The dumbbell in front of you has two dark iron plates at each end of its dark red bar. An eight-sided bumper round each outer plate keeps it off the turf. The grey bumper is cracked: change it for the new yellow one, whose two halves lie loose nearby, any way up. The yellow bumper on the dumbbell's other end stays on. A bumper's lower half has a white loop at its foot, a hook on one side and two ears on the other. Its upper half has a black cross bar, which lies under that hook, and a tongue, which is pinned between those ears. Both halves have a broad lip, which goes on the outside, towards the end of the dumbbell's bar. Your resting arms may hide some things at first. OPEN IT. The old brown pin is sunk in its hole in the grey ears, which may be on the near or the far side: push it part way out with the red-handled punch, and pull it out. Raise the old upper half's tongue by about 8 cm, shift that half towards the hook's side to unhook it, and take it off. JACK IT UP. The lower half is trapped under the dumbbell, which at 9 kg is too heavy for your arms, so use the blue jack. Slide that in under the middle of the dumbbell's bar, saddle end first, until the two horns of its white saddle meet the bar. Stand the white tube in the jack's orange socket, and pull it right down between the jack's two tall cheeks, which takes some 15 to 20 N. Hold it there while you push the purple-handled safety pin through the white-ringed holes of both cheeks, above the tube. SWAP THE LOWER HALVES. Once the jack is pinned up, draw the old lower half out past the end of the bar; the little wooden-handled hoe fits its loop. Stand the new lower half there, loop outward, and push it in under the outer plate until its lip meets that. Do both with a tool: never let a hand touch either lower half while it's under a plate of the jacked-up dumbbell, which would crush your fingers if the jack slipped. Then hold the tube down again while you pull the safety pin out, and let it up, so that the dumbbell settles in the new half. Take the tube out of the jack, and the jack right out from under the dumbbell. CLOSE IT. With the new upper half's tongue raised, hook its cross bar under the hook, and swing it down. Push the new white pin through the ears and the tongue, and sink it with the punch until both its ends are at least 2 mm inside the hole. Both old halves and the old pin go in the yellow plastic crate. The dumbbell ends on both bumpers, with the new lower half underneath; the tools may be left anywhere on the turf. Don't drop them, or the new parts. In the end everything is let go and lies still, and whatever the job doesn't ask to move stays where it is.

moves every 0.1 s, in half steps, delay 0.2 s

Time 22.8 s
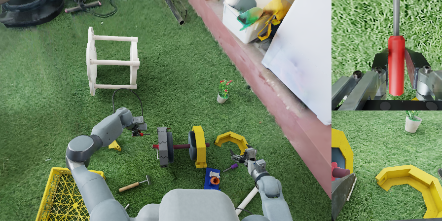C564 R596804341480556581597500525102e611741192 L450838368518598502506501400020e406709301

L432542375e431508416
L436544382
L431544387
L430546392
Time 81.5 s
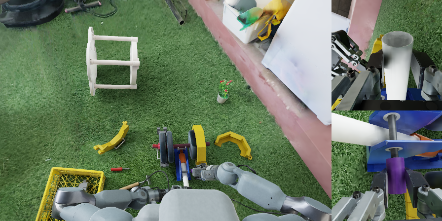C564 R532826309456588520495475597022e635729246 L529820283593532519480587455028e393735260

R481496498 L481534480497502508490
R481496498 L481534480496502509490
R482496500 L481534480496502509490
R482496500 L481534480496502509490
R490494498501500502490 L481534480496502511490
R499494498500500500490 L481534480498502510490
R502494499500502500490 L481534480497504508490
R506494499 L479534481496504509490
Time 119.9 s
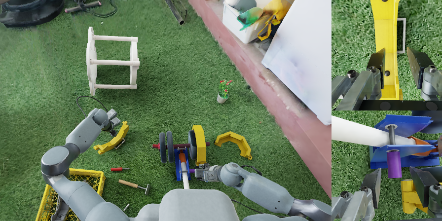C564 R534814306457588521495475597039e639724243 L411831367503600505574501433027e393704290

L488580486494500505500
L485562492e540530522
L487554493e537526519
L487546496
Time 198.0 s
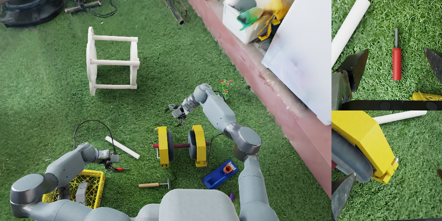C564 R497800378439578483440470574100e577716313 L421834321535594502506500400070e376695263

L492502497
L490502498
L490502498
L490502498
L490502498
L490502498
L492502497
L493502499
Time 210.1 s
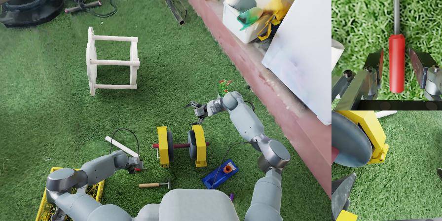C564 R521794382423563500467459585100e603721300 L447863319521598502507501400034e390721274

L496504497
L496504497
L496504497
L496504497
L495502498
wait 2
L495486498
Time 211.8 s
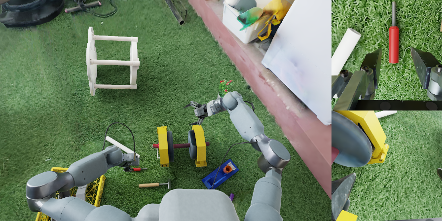C564 R521794382423563500467460585100e603721300 L444840318520598502507500400037e381708268

hold
hold
hold
hold
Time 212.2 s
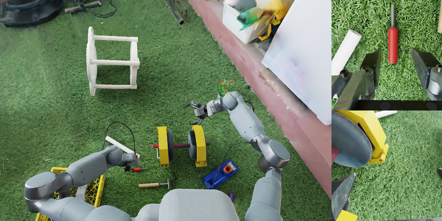C564 R521794382423563500467460585100e603721300 L444839318521598502507500400037e380707267

hold
hold
hold
hold
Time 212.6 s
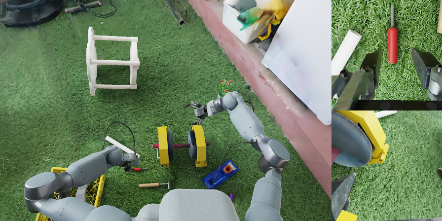C564 R521794382423563500467460585100e603721300 L444839318521598502507500400037e380707267

hold
hold
hold
hold
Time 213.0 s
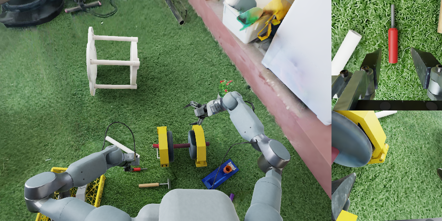C564 R521794382423563500467460585100e603721300 L444839318521598502507500400037e380707267

hold
hold
hold
hold
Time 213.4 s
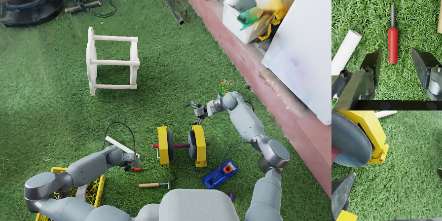C564 R521794382423563500467460585100e603721300 L444839318521598502507500400037e380707267

done
